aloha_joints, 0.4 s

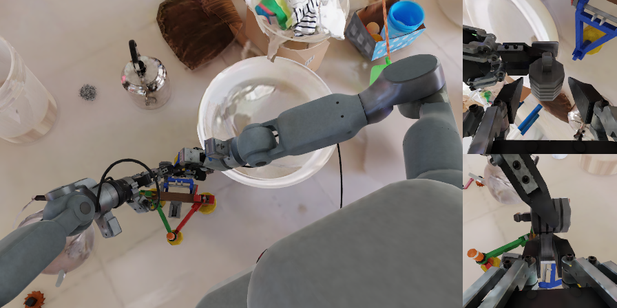R joints 0 53 -75 103 62 -15 7, 406 111 272, 28 72 -63, 93 -36 0, 15. L joints -33 -28 110 -103 61 -13 -13, 418 131 296, 24 -70 -67, 29 71 -64, 54. Camera 110 68 1198, 28 -14 -95, -44 -90 0
[-0.574, -0.483, 1.916, -1.805, 1.065, -0.223, -0.231, 0.53, -0.003, 0.928, -1.308, 1.799, 1.079, -0.255, 0.115, 0.15]

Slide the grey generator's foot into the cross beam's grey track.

[-0.568, -0.489, 1.914, -1.802, 1.062, -0.217, -0.230, 0.00, -0.003, 0.928, -1.308, 1.799, 1.079, -0.256, 0.115, 0.00]
